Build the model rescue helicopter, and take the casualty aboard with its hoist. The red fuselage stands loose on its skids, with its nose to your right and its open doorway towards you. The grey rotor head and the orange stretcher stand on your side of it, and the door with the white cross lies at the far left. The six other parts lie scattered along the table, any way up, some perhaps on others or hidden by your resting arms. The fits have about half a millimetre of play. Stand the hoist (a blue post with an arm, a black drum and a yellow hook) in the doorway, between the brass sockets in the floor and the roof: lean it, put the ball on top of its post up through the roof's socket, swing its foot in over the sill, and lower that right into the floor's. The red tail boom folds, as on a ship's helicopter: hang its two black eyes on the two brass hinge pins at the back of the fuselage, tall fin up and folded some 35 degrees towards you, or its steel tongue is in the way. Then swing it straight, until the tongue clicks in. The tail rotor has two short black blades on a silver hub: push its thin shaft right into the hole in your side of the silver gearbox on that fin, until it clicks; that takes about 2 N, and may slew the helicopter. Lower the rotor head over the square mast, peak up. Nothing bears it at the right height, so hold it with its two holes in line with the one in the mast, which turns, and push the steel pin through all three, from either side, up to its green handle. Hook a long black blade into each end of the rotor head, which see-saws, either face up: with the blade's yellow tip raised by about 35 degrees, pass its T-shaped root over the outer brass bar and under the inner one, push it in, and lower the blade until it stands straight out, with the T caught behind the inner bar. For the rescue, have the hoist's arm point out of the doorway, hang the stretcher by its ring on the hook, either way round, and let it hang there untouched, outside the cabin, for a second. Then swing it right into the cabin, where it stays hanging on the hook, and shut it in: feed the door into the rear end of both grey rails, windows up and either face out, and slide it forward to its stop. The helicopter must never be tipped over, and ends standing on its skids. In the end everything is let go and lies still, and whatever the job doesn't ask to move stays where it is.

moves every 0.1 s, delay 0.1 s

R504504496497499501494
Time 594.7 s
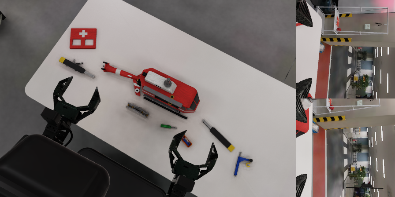C575 R545741288543505590590503457095e493698159 L447741336540508591592497460095e374696218

R508508492495499502494
R515513484491498503479e531488479
R519519479488497504481e540484475
R513513484490496502486
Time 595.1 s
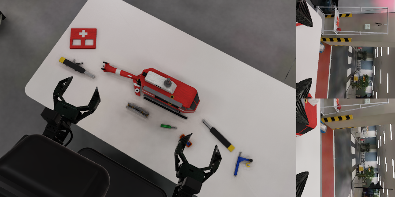C575 R551747283541518589591503458079e499695154 L447741336540508591592497460095e374696218

R514513484490497503477
R517517481488497504482
R518514482490497503486
R517515482490497503478
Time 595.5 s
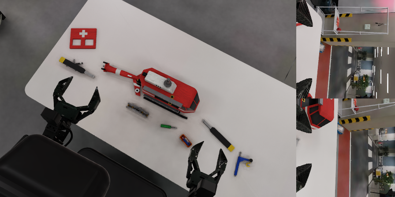C575 R557754276536533587592502461058e508690148 L447741336540508591592497460095e374696218

R520519479487497504482
R518514482489497503487
R518512483490497503486
R519518480488497505490
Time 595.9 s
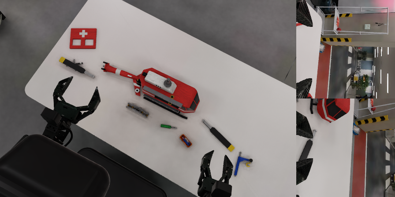C575 R564761268530550581593502464040e516686146 L447741336540508591592497460095e374696218

R519514483490497503492
R519513484490497503500
R520518480487497505500
R521513484489497503500
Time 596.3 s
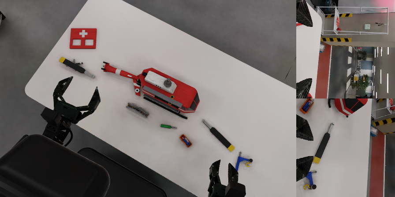C575 R570769259523565572594504467033e525682146 L447741336540508591592497460095e374696218

R521512485490497502500
R521517482488497504500
R521514484490497503500
R519510489492497502500
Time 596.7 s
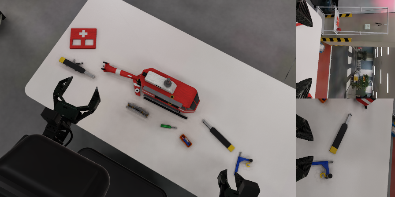C575 R578775252516576563596504471033e534680148 L447741336540508591592497460095e374696218

R514510489492498503500
R513508491494499502500
R511506494495499501500
R507506494496499502500
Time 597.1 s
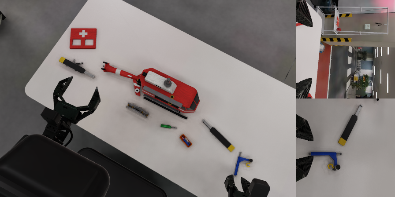C575 R582780247513583555596504472033e539678151 L447741336540508591592497460095e374696218

R506503497498499501500
R505503496497499501500
R504504496497499501500
R506503498498499501500
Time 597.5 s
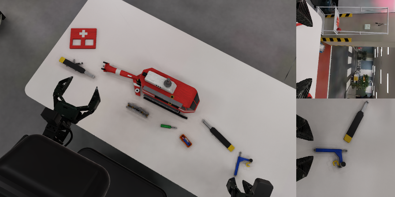C575 R584781246510585552596505473033e542678153 L447741336540508591592497460095e374696218

R505504496497499501500
R505502497
R502500500
hold
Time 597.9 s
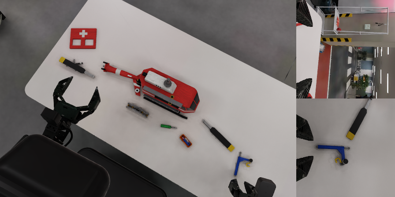C575 R586782244509586550596505473033e544678154 L447741336540508591592497460095e374696218

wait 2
R500503503
R500507505500501500500
R500513509500503500500
R500516510500504500500
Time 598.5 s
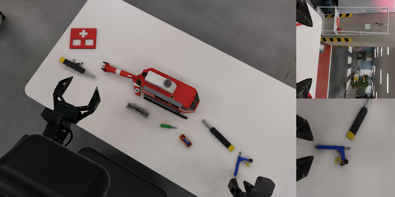C575 R586785246510587549596505472033e543680156 L447741336540508591592497460095e374696218

R499513509
R500510508
R501509507500501500500
R500508507
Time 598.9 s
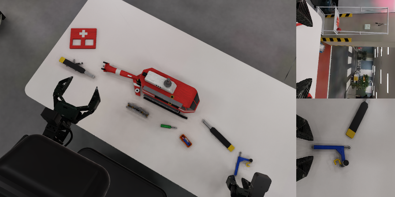C575 R586790249511587548595505470033e543684159 L447741336540508591592497460095e374696218

R500505505
R501505504
R501506504
R500507505
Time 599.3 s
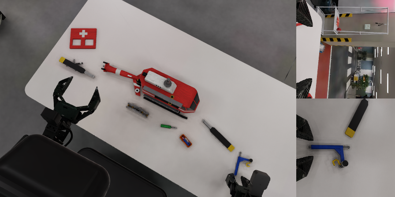C575 R586792250511587548595505469033e542685162 L447741336540508591592497460095e374696218

R499504504
R499503504
R500503503
R500502502
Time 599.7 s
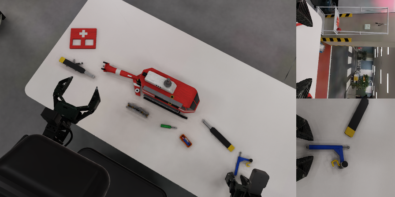C575 R586794251511587548595505469033e542687163 L447741336540508591592497460095e374696218

hold
hold
hold
R499500501501501501467
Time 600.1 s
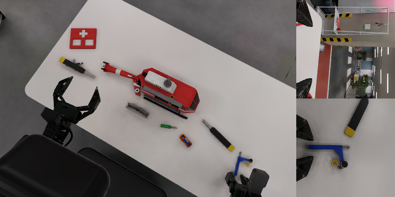C575 R586794251511587548595505469033e542687163 L447741336540508591592497460095e374696218

R499500501501501500467
R499501500500500500476
R498502498499500500491
R499502498499500501491
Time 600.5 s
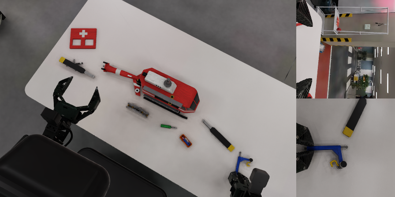C575 R586794252512586549595505469010e542687163 L447741336540508591592497460095e374696218

R499502498500500501491
R499502498
R499502497
R499500497
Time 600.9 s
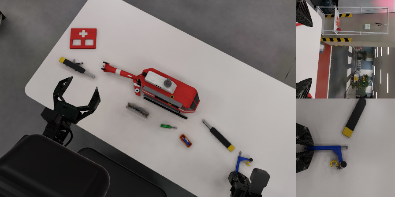C575 R586794252511586550595506469010e542687163 L447741336540508591592497460095e374696218

R499499497
R499492498
R501486499
R504477502
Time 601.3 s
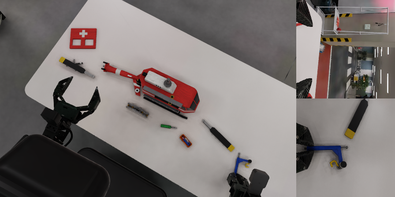C575 R585792251510587549595506469010e542686162 L447741336540508591592497460095e374696218

R505473502
R504477502
R504483502
R503491502
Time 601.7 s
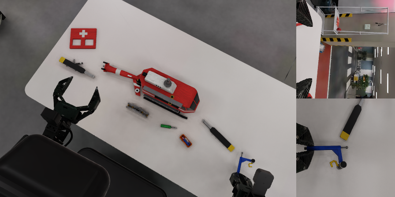C575 R585784251510587549595506469010e543683159 L447741336540508591592497460095e374696218

R504495502
R503497502
R503496503
R504496503
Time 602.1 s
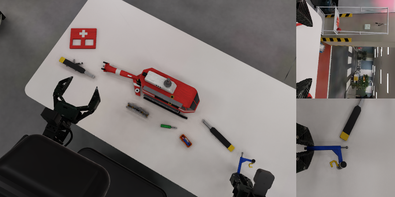C575 R585784251510587549595506469010e544682159 L447741336540508591592497460095e374696218

R504496503
R503497502
R501498502
hold
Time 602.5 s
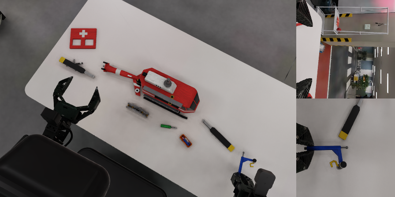C575 R586783251511586549595506469010e544682159 L447741336540508591592497460095e375696218

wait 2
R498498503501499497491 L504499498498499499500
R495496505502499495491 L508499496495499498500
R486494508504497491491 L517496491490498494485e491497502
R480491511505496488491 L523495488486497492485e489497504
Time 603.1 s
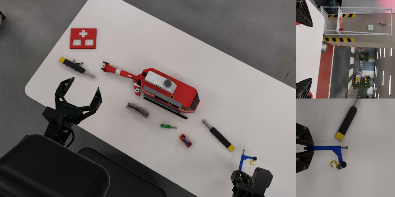C575 R586780254518583553596498471009e541682157 L449742335537514592593491464093e375696217

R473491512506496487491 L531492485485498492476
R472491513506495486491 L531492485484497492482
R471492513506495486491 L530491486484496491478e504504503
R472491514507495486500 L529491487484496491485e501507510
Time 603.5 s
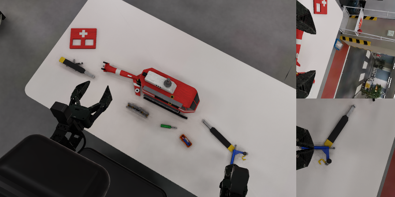C575 R578775261532572561595478476000e535683152 L460741329534532588593472474067e376696216

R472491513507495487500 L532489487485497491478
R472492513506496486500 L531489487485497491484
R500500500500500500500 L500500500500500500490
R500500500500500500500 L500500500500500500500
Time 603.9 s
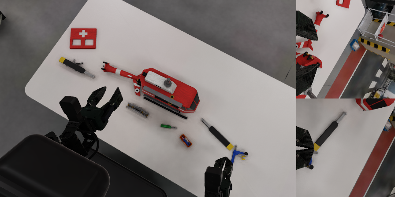C575 R569773265537564568593469479000e530684150 L469737326535540584590461481047e379697217

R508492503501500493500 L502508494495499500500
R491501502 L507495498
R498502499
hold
